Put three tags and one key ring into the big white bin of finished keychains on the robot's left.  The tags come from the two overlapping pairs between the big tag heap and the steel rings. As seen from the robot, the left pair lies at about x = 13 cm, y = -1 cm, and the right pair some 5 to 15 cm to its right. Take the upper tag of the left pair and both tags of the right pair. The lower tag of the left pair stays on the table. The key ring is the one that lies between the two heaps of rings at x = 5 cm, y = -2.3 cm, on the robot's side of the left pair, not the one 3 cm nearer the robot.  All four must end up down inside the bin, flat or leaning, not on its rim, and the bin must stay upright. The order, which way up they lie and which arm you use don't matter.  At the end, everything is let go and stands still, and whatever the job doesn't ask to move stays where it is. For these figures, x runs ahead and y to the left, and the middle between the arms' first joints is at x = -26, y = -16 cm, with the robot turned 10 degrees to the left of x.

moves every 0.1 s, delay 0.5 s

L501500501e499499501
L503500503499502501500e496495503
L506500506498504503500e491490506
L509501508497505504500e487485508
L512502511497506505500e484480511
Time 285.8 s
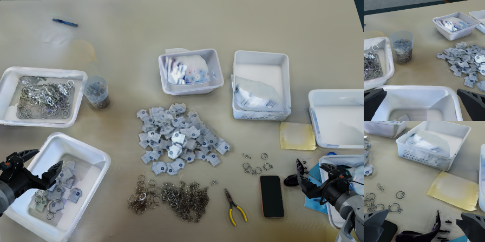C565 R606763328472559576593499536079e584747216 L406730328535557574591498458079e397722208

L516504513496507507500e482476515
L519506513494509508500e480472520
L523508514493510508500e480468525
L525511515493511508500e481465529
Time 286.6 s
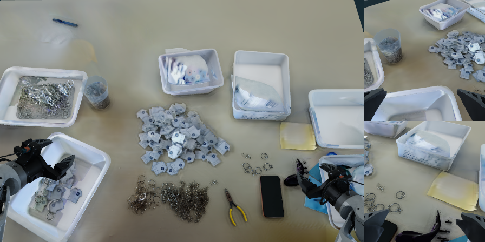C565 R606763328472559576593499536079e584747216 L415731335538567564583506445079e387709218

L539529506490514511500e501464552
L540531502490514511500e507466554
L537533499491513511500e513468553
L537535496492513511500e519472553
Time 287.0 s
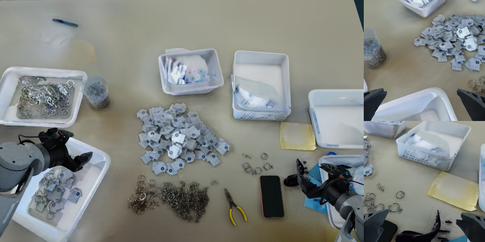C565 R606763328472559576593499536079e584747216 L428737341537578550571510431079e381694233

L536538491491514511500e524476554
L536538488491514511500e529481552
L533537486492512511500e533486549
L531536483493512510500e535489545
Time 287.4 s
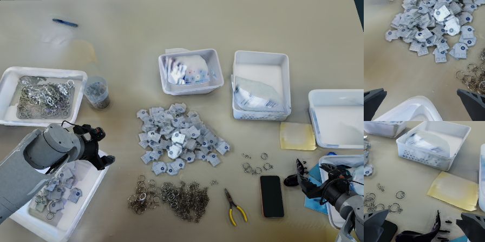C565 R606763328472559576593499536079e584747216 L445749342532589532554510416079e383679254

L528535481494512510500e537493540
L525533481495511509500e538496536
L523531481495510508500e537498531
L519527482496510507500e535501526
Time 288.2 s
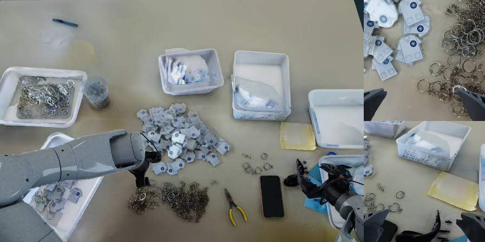C565 R606763328472559576593499536079e584747216 L471777330510599506518504402079e410667291

L504506495499502502500e510502505
L501503499e504501502
hold
hold
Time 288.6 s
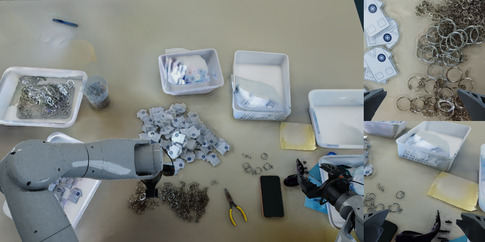C565 R606763328472559576593499536079e584747216 L478786323502600501507501400079e422667299

hold
hold
L500502501500501500460
L501504500500501500460
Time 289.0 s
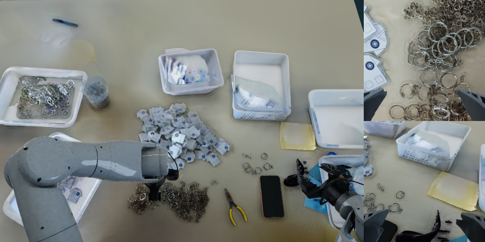C565 R606763328472559576593499536079e584747216 L479788321500600500504500400079e426668301

L501504500500501500460
L502504500500501500468e514491503
L502504501500501500480e516489503
L499503503501501501493
L500504502
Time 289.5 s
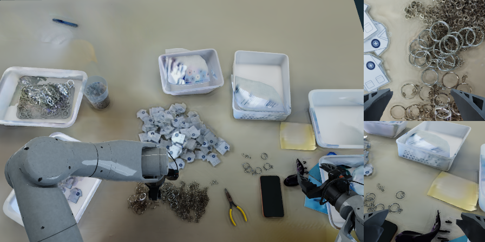C565 R606763328472559576593499536079e584747216 L479789322500600500503500400055e427667301

L501504500500501499500
L502505500e509497502
L501505500e511496502
L500503502501501501500
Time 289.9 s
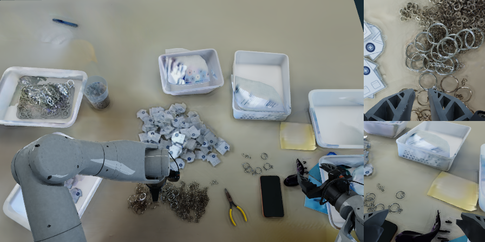C565 R606763328472559576593499536079e584747216 L480791321500600499502500400014e431666302

L500503502
L502504501500501500500
L502505500
L502505500500502499500
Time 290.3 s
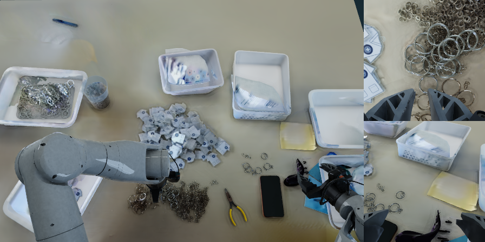C565 R606763328472559576593499536079e584747216 L480793321500600499501499400014e433666303

L501504500
L500504499e508498502
L501504500e510498502
L499503502
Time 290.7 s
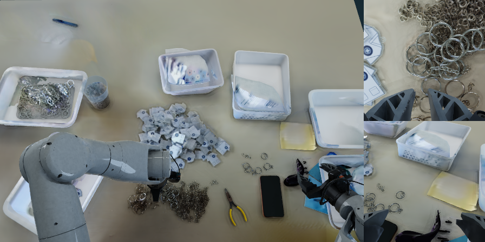C565 R606763328472559576593499536079e584747216 L480794322500600500500500400014e435666304

L500504502
L501505500
L501503499
L500502500
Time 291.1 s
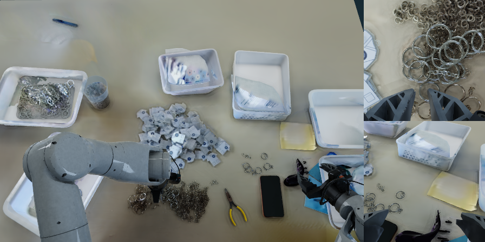C565 R606763328472559576593499536079e584747216 L481796321500600500498500400014e436667304

Le509497501
L501502500e510496501
L500501502
L500500500
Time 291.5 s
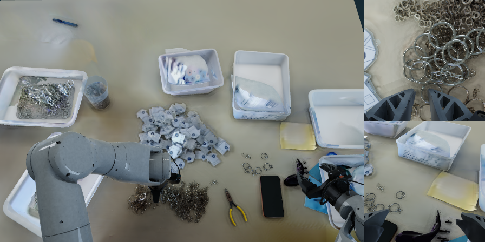C565 R606763328472559576593499536079e584747216 L481797322500600500498500400014e438667305

hold
hold
hold
hold
